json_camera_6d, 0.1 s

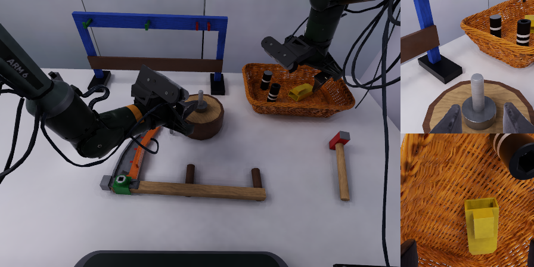R 276 -148 575, 19 48 86, -49 -71 50, 79. L -30 -73 499, 67 -34 66, 71 54 -45, 31. Camera 439, 3 -65 -76
{"right": {"position": [0.276, -0.148, 0.575], "rotation": [-0.851, 0.515, -0.100, -0.490, -0.713, 0.501], "gripper": 0.079}, "left": {"position": [-0.030, -0.073, 0.499], "rotation": [0.208, -0.771, -0.602, 0.713, 0.541, -0.446], "gripper": 0.031}}

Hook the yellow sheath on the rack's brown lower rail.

{"right": {"position": [0.280, -0.148, 0.593], "rotation": [-0.836, 0.537, -0.116, -0.508, -0.676, 0.534], "gripper": 0.078}, "left": {"position": [-0.030, -0.073, 0.499], "rotation": [0.208, -0.771, -0.602, 0.713, 0.541, -0.446], "gripper": 0.031}}
